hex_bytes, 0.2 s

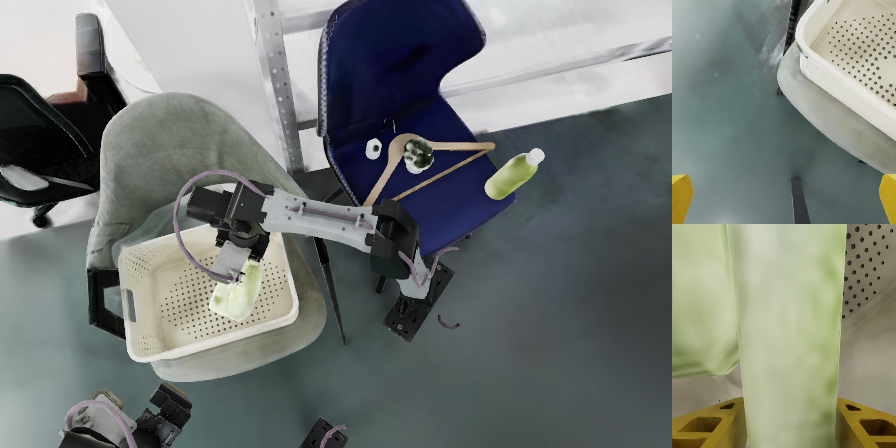R -202 881 237, -25 96 -9, -93 -21 31, 38. L -308 747 -88, -36 89 28, 60 0 80, 94. Camera 1046, 0 95 32, 100 0 0

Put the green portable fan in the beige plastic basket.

7DF7898DA92F7E4810FFF800800800800800800000
